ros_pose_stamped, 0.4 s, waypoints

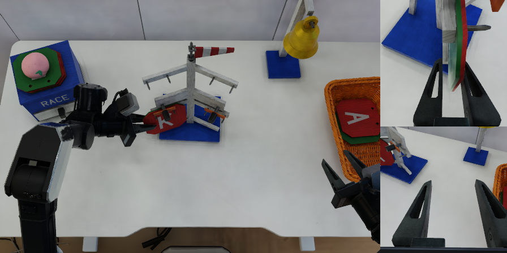R 259 -279 272, 90 36 -26, 37 -93 0, 50. L 423 126 84, 23 -84 -49, -93 -33 13, 20. Camera 39 25 1035, 36 0 -93, -1 -100 0
right_pose: {position: {x: 0.2587, y: -0.2793, z: 0.2724}, orientation: {x: -0.780, y: -0.149, z: -0.596, w: 0.115}}
right_gripper: {position: 0.0496}
left_pose: {position: {x: 0.4228, y: 0.1263, z: 0.0840}, orientation: {x: 0.724, y: -0.472, z: 0.377, w: 0.333}}
left_gripper: {position: 0.0203}

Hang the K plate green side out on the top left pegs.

right_pose: {position: {x: 0.2586, y: -0.2787, z: 0.2716}, orientation: {x: -0.780, y: -0.149, z: -0.596, w: 0.115}}
right_gripper: {position: 0.0500}
left_pose: {position: {x: 0.4211, y: 0.1251, z: 0.0842}, orientation: {x: 0.722, y: -0.474, z: 0.375, w: 0.336}}
left_gripper: {position: 0.0000}
